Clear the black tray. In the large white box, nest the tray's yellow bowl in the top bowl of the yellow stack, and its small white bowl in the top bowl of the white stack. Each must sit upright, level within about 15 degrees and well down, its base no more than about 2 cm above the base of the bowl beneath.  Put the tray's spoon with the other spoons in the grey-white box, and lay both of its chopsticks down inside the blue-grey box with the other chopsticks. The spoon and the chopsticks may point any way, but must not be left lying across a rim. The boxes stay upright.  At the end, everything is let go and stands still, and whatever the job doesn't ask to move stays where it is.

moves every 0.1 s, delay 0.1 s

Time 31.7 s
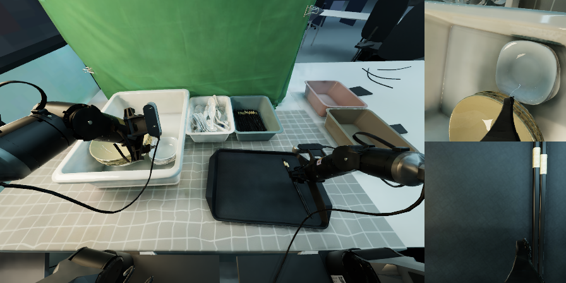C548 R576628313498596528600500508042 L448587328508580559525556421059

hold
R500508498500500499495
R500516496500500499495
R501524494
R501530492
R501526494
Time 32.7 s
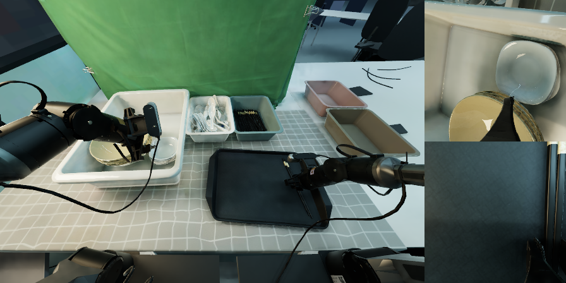C548 R576638312499596528599498510011 L448587328508580559525556421059

R500505496500501501491
R500497496500501501491
R500489496500502501491
R501478496
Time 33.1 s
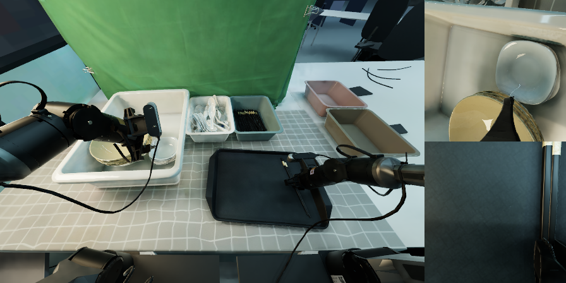C548 R576638311498596528599498511011 L448587328508580559525556421059

R501467497
R500466500
R501470501
R501481501
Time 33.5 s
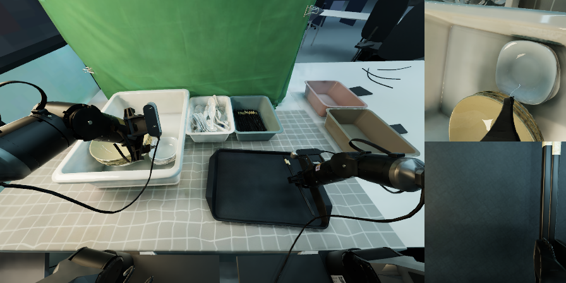C548 R575629310498596527599499511011 L448587328508580559525556421059

R501489502
R502493502
R502493503
R502493503
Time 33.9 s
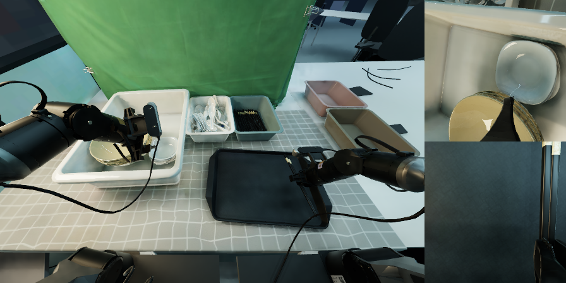C548 R575628310498597526599499510011 L448587328508580559525556421059

R501493503
R501495503
R501497502
hold
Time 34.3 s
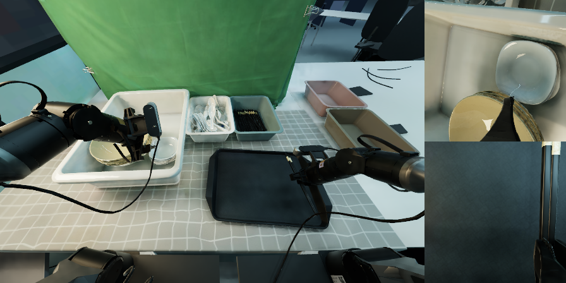C548 R575627310498596528600500509011 L448587328508580559525556421059

hold
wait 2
R496492509501499500491
R491485517502498500491
R483472533505496500491
